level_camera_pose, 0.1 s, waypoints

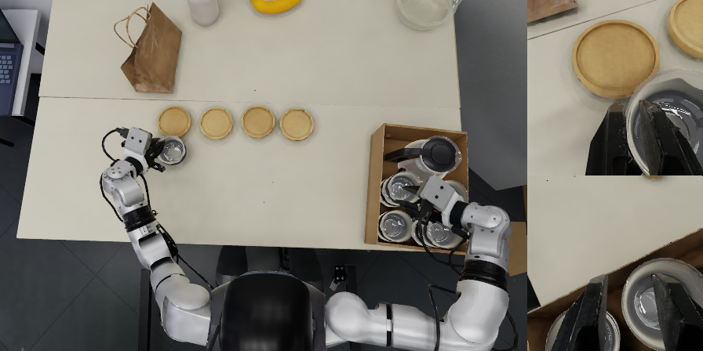R 294 725 86, -60 70 38, 54 1 84, 25. L -281 834 241, 32 64 70, 92 -2 -40, 9. Camera 896, -1 98 18, 100 1 0
R574681271440570538554501584025 L430709310532564570592498460009

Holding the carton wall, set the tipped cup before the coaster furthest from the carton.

R574681271440570538554501584027 L430708310532563570591499459002
